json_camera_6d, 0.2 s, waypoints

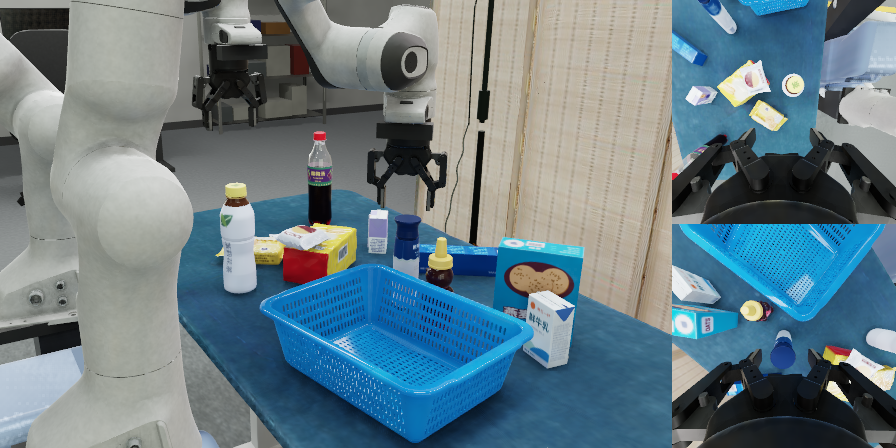R 124 -38 1171, 0 94 33, -98 -7 19, 72. L -207 -195 1295, -1 95 31, -84 16 -51, 85. Camera 552, 1 -95 -33
{"right": {"position": [0.124, -0.038, 1.171], "rotation": [-0.198, 0.321, -0.926, -0.980, -0.068, 0.186], "gripper": 0.072}, "left": {"position": [-0.207, -0.195, 1.295], "rotation": [0.536, 0.266, -0.801, -0.844, 0.161, -0.512], "gripper": 0.085}}

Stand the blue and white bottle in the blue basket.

{"right": {"position": [0.127, -0.037, 1.178], "rotation": [-0.216, 0.319, -0.923, -0.976, -0.075, 0.203], "gripper": 0.072}, "left": {"position": [-0.207, -0.195, 1.295], "rotation": [0.536, 0.266, -0.801, -0.844, 0.161, -0.512], "gripper": 0.085}}
